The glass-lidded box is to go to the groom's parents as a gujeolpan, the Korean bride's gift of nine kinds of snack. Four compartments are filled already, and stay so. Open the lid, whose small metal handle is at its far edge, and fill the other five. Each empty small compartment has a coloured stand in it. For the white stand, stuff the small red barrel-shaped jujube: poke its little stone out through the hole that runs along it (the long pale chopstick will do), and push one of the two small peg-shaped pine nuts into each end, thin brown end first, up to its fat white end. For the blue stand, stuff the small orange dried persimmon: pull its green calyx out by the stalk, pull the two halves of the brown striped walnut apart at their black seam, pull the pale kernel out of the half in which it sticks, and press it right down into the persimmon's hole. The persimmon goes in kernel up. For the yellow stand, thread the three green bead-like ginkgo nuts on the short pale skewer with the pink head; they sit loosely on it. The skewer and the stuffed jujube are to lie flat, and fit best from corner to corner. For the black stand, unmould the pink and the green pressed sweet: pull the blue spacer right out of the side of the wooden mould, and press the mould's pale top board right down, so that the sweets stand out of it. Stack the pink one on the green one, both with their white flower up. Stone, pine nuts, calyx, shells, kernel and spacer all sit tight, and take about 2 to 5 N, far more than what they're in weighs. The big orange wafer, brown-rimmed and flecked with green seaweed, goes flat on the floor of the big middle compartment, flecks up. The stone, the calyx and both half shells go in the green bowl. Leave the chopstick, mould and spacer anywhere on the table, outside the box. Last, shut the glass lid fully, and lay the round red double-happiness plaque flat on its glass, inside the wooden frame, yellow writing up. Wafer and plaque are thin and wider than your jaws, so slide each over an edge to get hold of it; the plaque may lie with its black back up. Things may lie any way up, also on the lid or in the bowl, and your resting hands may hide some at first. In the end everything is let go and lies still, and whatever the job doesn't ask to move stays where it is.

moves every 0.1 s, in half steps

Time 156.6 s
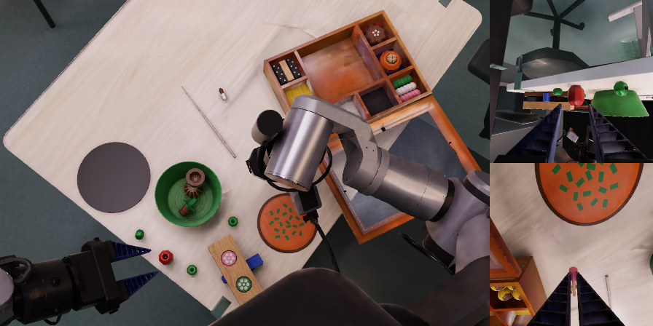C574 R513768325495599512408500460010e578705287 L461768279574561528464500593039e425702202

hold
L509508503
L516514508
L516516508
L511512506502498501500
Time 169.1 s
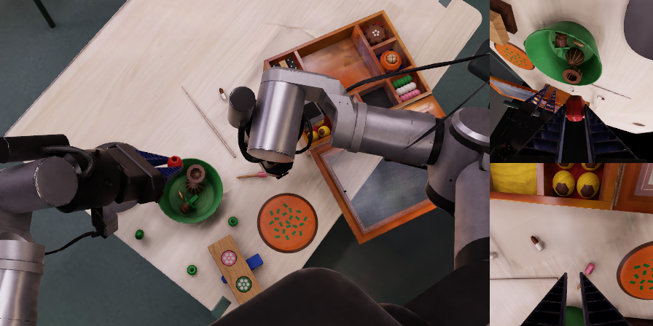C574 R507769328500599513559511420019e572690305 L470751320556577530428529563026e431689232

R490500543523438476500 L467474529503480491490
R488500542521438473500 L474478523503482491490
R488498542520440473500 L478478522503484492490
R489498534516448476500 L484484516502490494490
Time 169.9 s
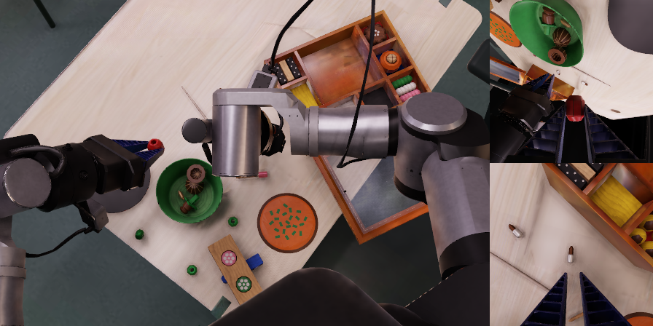C574 R505769339512593536595500468019e559687308 L463746325557572539422533552026e429689230

R496496505 L503496503
R496496505 L503496503
R494496504 L503496503
R497498501
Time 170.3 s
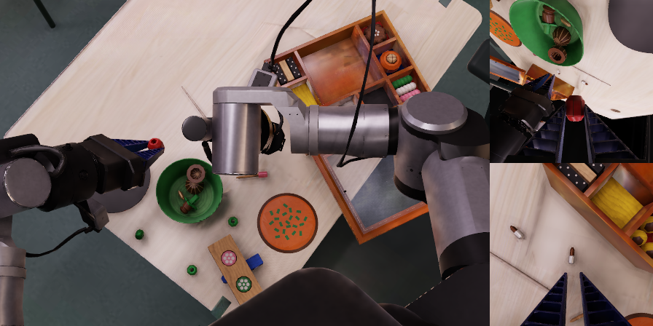C574 R505769339512593536595500468019e559687308 L463746325557572540421533552026e429689230

hold
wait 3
R500512506500506500500
R501520511500510500500
R503522511500510500500
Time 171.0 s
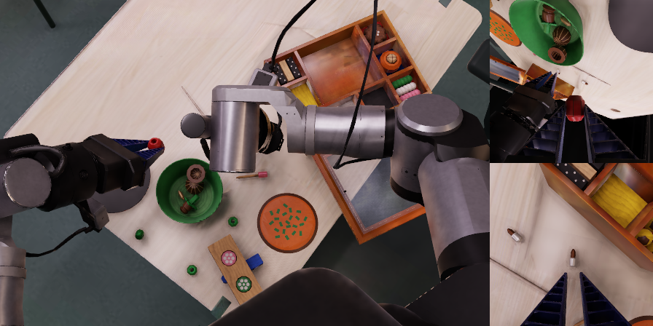C574 R505771341513593535593501464019e558687308 L463746325557572540421533552026e429689230

R503516509502506501500
R504514508
R503514505
R503514503
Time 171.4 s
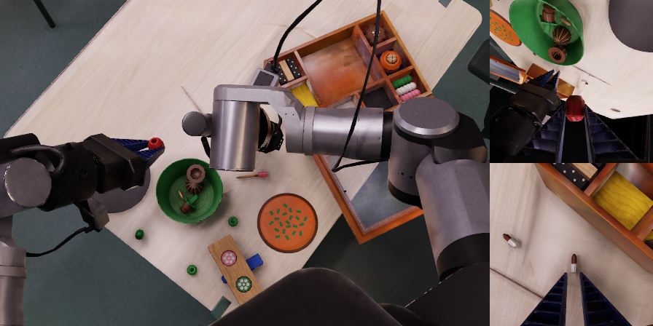C574 R505774342513593535593502462019e557688307 L463745325557572540422533552026e429689230

R505512504
R505512504
R503510505
R501506503500502500481
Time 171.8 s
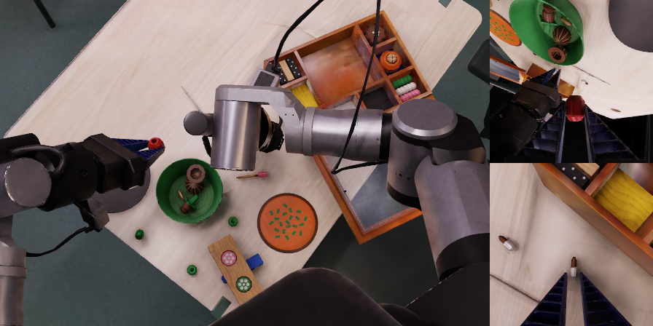C574 R505776343513593535593501462015e557689307 L463745325557572540422533552026e429689230

R502502501500502500481
R502500501500500500491
R500500500500500500491
R500500500500500500491
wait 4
R499476497
R497450497498502499491
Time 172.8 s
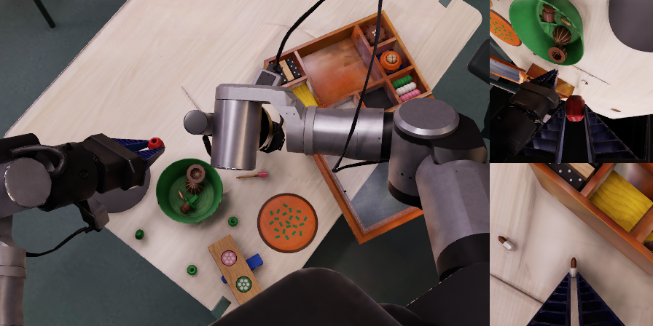C574 R506773342514593534592501461010e558688307 L463745325557572540422533552026e429689230

R474432496485514514491
R454428491472526529491
R446430493465534535491
R444438490463538536491
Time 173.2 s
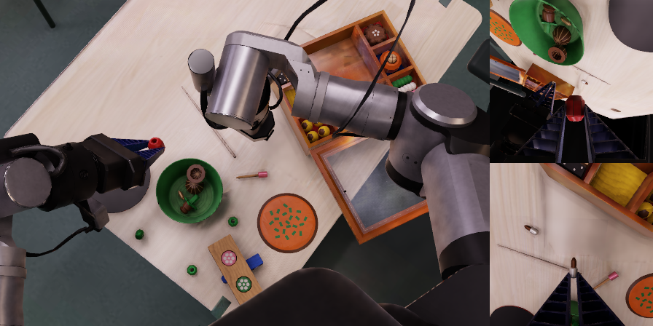C574 R496760339499599512582507444010e559683310 L463745325557572540422533552026e429689230

R444442492461540536491
R446444493461540536491
R444448492461542536491
R444452490461542536491
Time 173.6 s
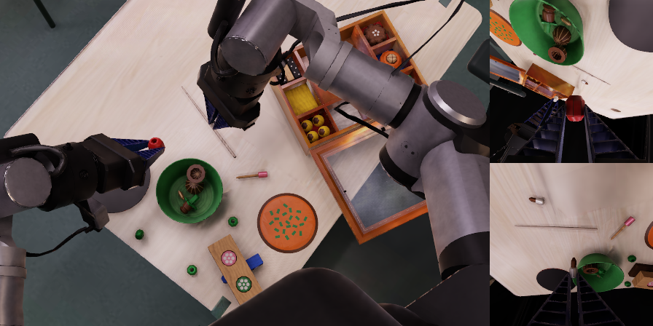C574 R486750336477597490564507423010e559682311 L463745325557572540422533552026e429689230

R445454488461542536491
R447456489459542535491
R447458489459540535491
R447458489460542533491
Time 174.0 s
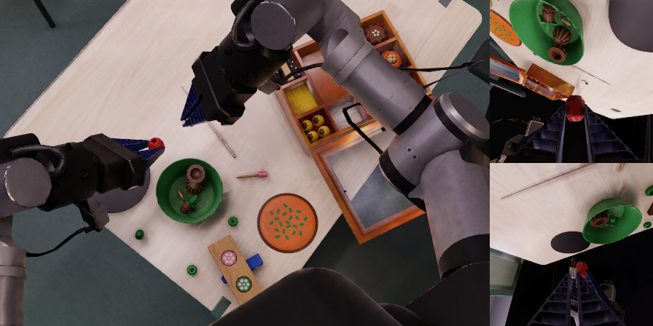C574 R473739333445579474534492406010e561687308 L463745325557572540422533552026e429689230

R447460489460542533491
R445460488461540536491
R447466487462538534491
R450470486462538534491
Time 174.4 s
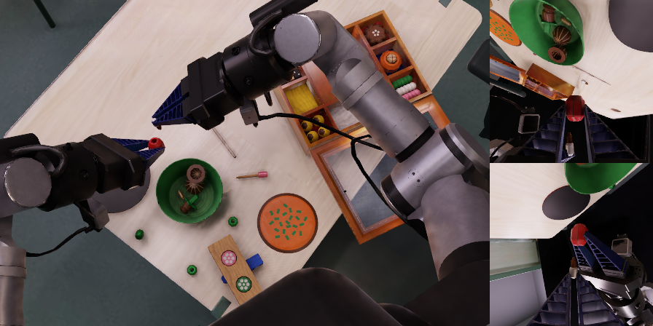C574 R461731331420555474510470405010e564696301 L463745325557572540422533552026e429689230

R474502483476524522491e502550450
R497534478489510509491
R502526488
R501510496
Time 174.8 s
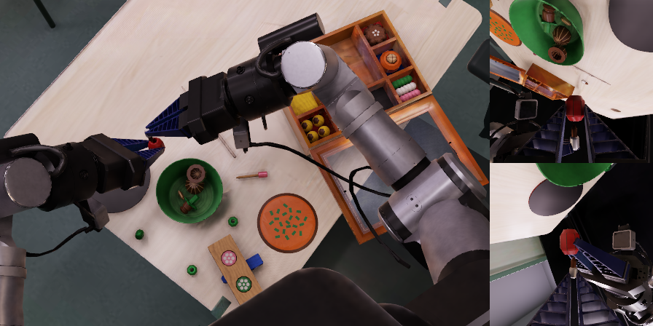C574 R459735327415547476505462408010e564703293 L463745325557572540422533552026e429689230

hold
hold
R501500503511500504491
R504502501521500507491
R503502499513500504491
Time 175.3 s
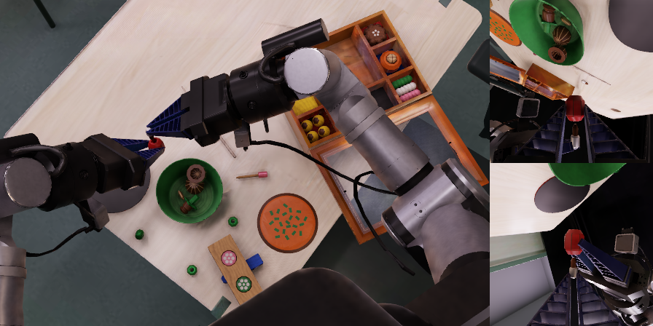C574 R460735328414547480506470405010e566704292 L463745325557572540422533552026e429689230

hold
R501504498
R502512494
R502512494
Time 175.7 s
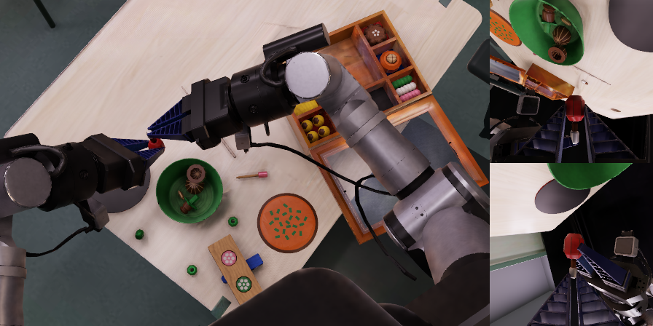C574 R460737327413546481506471405010e566705291 L463745325557572540422533552026e429689230

R501512496
R501512496
R502514494
R503514492
